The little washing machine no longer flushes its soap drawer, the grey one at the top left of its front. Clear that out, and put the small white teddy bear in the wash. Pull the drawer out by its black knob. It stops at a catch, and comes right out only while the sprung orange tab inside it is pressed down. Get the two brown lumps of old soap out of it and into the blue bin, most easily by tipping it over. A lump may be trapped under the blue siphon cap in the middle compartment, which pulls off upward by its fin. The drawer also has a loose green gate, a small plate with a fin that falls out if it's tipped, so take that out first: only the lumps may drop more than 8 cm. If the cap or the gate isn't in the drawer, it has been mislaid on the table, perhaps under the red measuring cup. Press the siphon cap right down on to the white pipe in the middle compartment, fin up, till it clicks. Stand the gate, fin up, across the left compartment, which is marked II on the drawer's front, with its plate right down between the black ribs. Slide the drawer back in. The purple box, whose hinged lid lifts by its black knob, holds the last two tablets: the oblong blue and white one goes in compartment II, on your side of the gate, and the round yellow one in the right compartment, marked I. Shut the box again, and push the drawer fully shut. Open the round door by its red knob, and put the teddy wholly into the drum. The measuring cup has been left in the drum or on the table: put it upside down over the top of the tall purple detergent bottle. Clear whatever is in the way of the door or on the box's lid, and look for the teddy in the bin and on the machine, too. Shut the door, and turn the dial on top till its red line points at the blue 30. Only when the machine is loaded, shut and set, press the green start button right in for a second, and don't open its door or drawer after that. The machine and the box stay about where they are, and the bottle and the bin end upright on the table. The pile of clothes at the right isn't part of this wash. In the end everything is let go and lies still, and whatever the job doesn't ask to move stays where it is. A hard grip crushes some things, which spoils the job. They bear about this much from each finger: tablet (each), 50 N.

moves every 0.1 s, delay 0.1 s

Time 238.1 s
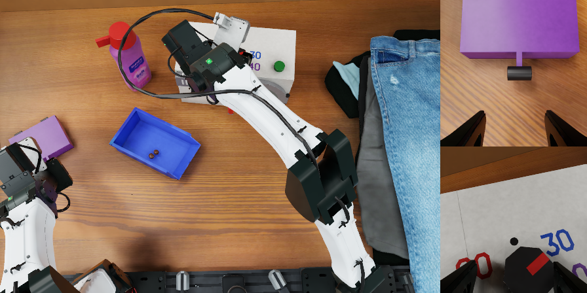C571 R506685366537561570590494457054 L397706303469586541584504555046

R503495501501501502500 L495477499503501501500
R502495500 L496479500503501501500
R501495500 L496481500
R500495499 L496484502
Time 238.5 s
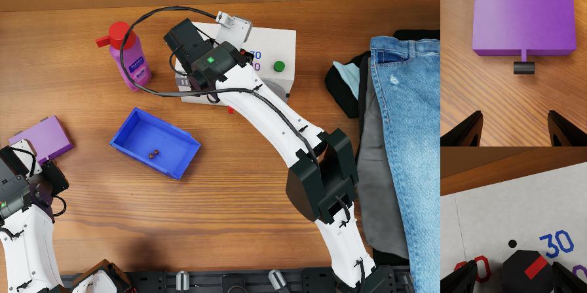C571 R507685366537562569590495456054 L397702301469585542584504555048

R500495499 L496485502
R500496499 L496485501
R500496499 L496483501
R501496499 L495484502
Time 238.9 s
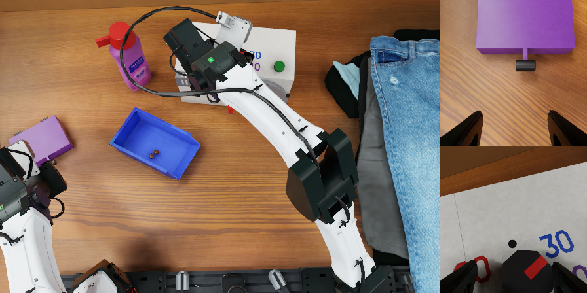C571 R507685366537562569590495456054 L397700300469586541584504555048

R501496499 L495486503
R501497499 L496489504
L497491504
R501503499 L497491504
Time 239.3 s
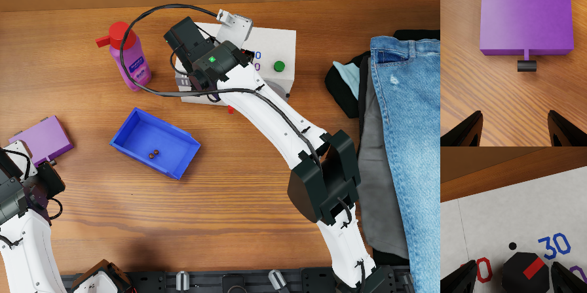C571 R507682366536561570590497456054 L396699300469585542584504555048

R500504500 L497491504
R501504500 L497493504
R500504500 L498496502
R500504500
